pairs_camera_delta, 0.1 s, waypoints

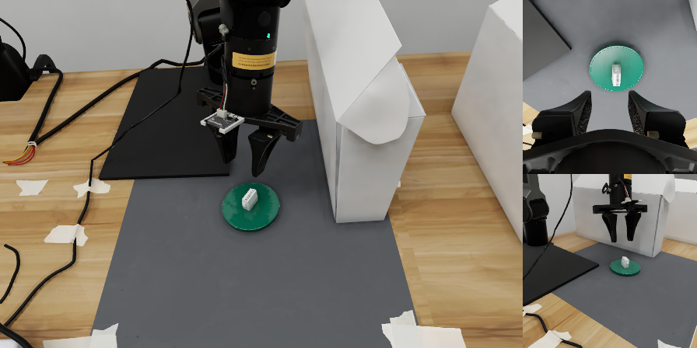R -24 -19 478, -8 80 60, 84 38 -39, 41. Camera 446, -8 -63 -77

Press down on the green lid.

done
